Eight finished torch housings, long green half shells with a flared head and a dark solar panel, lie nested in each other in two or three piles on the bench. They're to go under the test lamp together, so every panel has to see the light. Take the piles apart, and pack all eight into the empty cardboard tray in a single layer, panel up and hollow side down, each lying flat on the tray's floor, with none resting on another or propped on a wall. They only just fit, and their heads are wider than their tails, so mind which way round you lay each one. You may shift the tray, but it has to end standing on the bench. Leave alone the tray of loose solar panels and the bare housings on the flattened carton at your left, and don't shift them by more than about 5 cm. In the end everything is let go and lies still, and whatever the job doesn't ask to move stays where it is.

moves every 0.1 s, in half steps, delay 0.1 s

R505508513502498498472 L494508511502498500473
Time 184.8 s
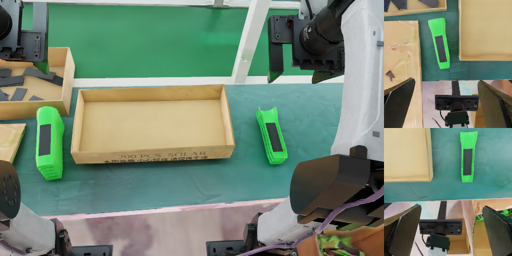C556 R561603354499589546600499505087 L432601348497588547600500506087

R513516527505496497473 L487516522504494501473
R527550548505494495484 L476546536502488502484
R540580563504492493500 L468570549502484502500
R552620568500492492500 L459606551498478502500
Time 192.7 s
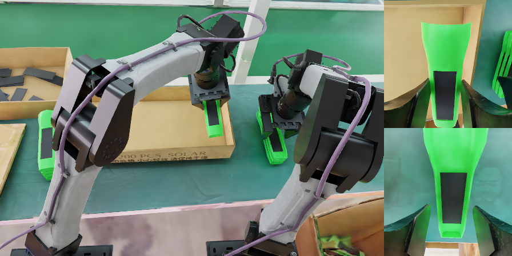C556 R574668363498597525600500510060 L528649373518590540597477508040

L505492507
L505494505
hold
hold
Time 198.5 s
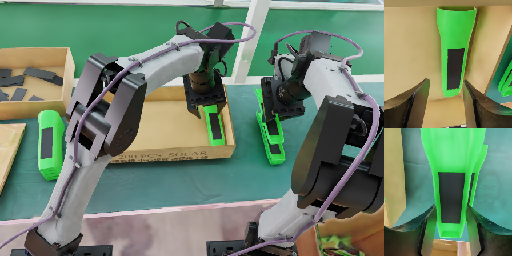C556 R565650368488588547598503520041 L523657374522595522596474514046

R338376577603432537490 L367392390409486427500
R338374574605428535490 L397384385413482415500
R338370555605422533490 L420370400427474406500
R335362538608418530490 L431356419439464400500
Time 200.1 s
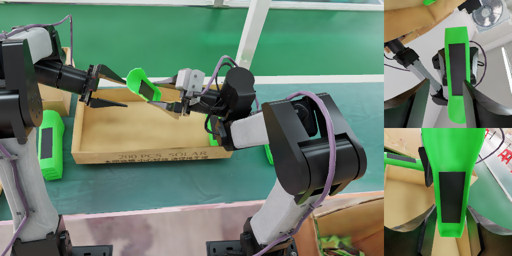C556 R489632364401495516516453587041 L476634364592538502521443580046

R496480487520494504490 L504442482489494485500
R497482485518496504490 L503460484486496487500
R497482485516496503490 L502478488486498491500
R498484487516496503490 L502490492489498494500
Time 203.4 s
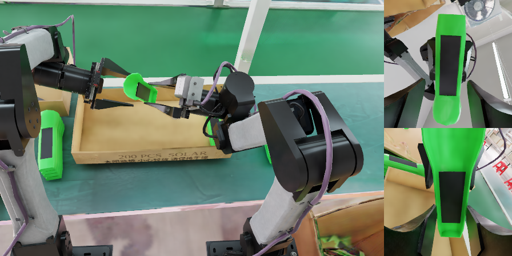C556 R488630362401491511514445582041 L480628361594533504515447583058

L524476493
L524474491
L523472488505502497500
L519472487505502495500
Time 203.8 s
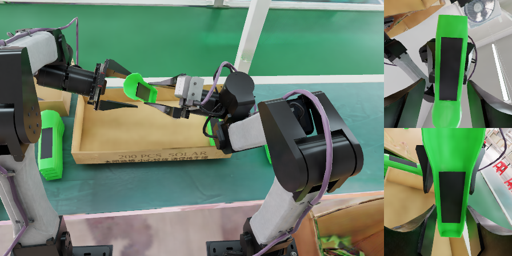C556 R488630362401491511514445582041 L482628360594533505514447584058

L514474491505502495500
L512474490505502495500
L512474490505502495500
L512474492505502495500
L512474492505502495500
L510476492
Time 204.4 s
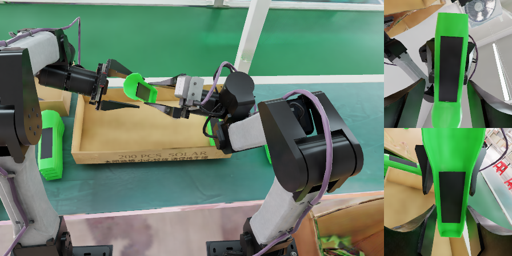C556 R488630362401491511514445582041 L483627360594533504515447583058

L507482495
L503490496
hold
hold
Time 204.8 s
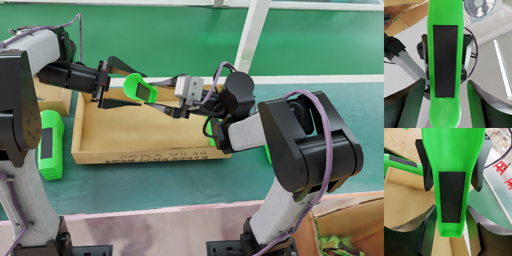C556 R488630362401491511514445582041 L484624359595531504515444582058

L500502500498500502470
L500504500498500502470
L500502500498500502482
L500502500498500500489
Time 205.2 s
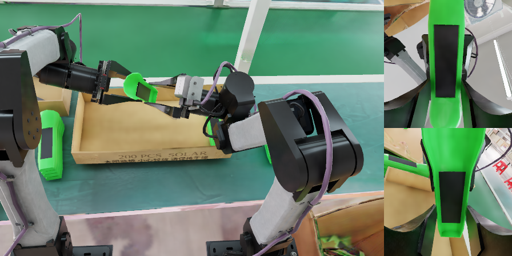C556 R488630362401491512515445582041 L484624359595531504514445582040

L500502500500500500489
L500502500500500500489
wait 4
R500500500500500498518
R500498500500500498518
R500498500500500500514
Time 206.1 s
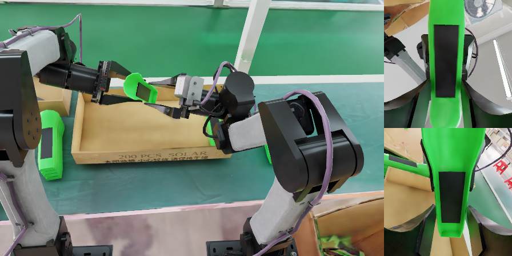C556 R488630362401492512515445582050 L484624359595531504514445582040

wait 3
R502502500 L498500500
R502500498500498500500 L496500497
R514500493 L487502495500502502490
R523500486498496500500 L479506494497502504490
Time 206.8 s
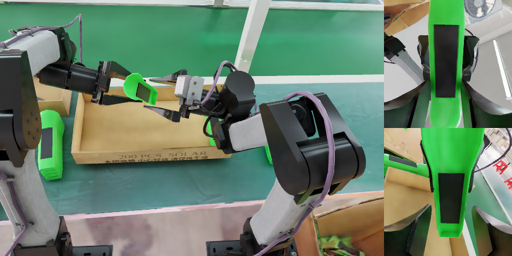C556 R488630362401492512514445582057 L484624359595531504514445582040

R559504491484506499500 L477512493500512520490
R587500495473518501500 L476520495505520536490
R610504510455544501500 L495532497518534563490
R618516524436564501500 L517546487526544583490
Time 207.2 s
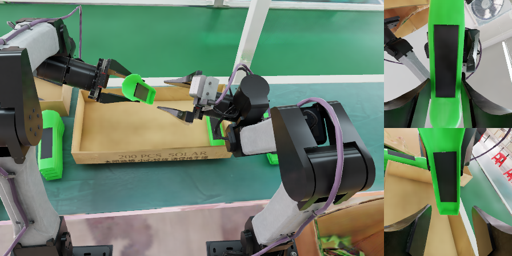C556 R499630362402493520521450584057 L483624358592539500524442578040

R618540534422576501500 L533556490536548595490
R622566543414584499500 L535562497543546600490
R625598537407586496500 L524562523553536600490
R631612528404586493500 L514556552568526599490
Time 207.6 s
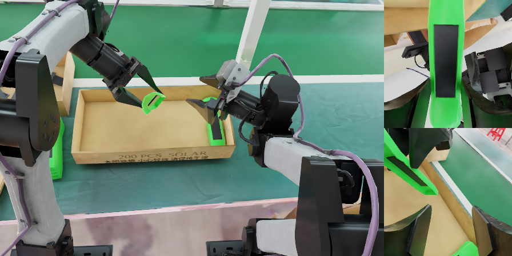C556 R517630367416502554551471581057 L493629355568573489565447555040

R634606513407584487500 L522546582583516594490
R636592503411580484500 L532536602594510590490
R636580483413576478500 L550526614604502580490
R635576466411570474500 L563516621611496569490
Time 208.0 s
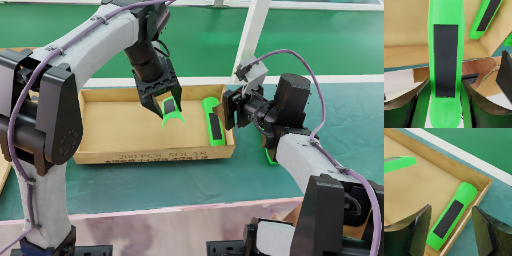C556 R537644369445536576581499559057 L503639358530595506592469525040

R633568449408564469500 L563520604600492553490
R631568439402558468500 L557530581585488542490
R625560435403550466500 L531528559562488529490
R621550439407542465500 L515522546543490519490
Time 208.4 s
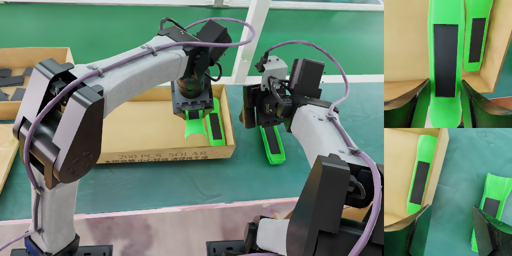C556 R556651366477572566596506528057 L517647361509591540599487507040

R605544456420530470500 L501508545530488512490
R589540473433522476500 L492500547523488509490
R558534483454512485500 L491496547521488506490
R536528491471506492500 L491496543519490506490
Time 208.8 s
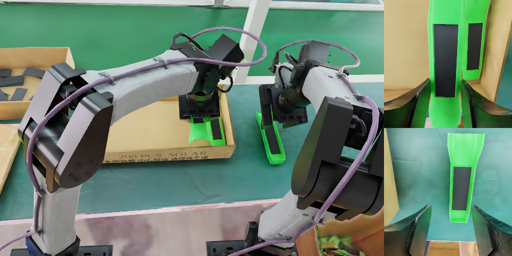C556 R571658364496592538599500511057 L519650362506588547599490506040

R518514491485502495500 L492498541517490506490
R511506494490502498500 L490498539517490506490
R509500498492502498500 L491500535515490505490
R509500498494502499500 L493502525511492504490
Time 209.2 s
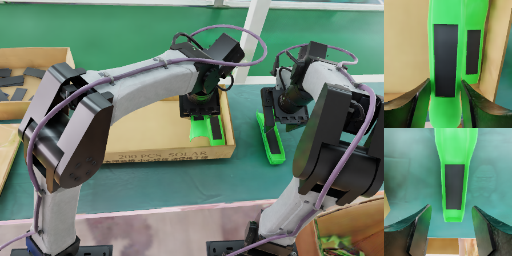C556 R573660363498595532600499510057 L519649364505586551599490507040

R509500498494500499500 L493504515505496505490
R507500497 L494504507
R507500497
R505500497
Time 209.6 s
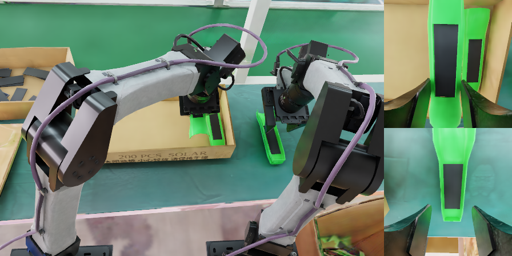C556 R574660364499595530600498510057 L519650367502584554599492509040

hold
hold
hold
hold
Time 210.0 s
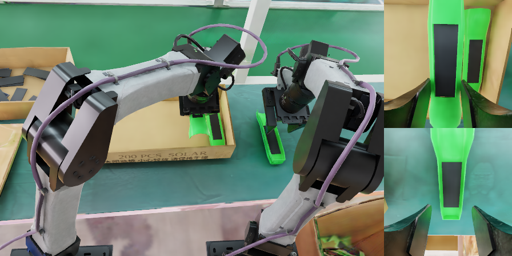C556 R574660363499596529600498510057 L518650367501584554599492509040

hold
hold
hold
hold
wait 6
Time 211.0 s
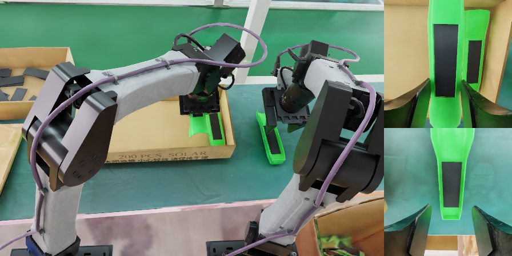C556 R574660363499596529600498510057 L518649367501584554599492510040

hold
L504514499
L511530498
L513554498493500505490
L513574498488500508490
L513564498491500506490
L513550498493500503490
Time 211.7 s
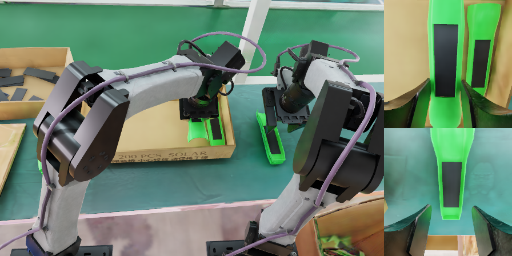C556 R574660363499596529600498510057 L518657367497587550599497510040

L514534501498500500490
L516532503498500500490
L516536501
L518534502
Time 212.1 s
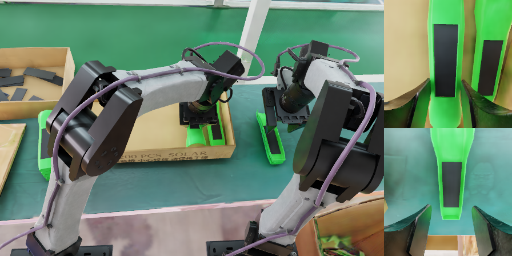C556 R574660363499596529600498510057 L518663366494588546600501510040

L518526502501500496490
L522522500
L525524499
L525520499
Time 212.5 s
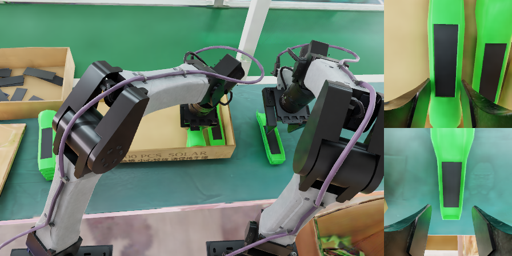C556 R574660363499596529600498510057 L518666367494589546599502510040

L528512502
L532504502
L531502500
L525504497
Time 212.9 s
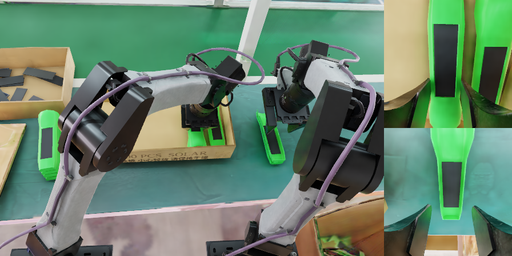C556 R574660363499596529600498510057 L519668368494589546599502510040

L520508494
L520508494
L520508494
L520508494
L517506495
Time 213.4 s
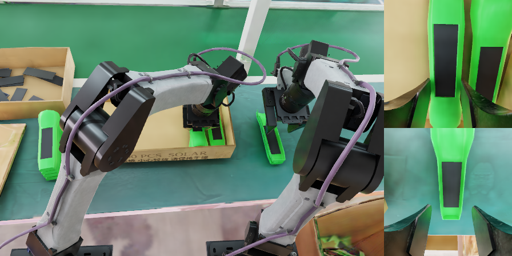C556 R574660363499596529600498510057 L520668368494589546599502510040

L513502498
L506500501
hold
hold
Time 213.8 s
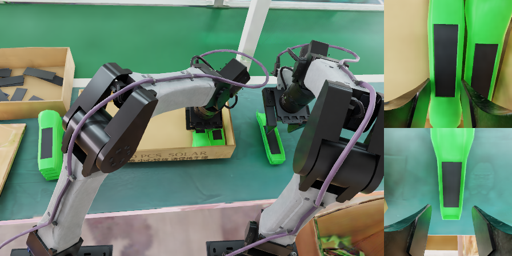C556 R574660363499596529600498510057 L522668367495589546599500510040

hold
R500510502 L500500500500500502514
R501518504498500500500 L500500500500500502507
R501534504 L500498500
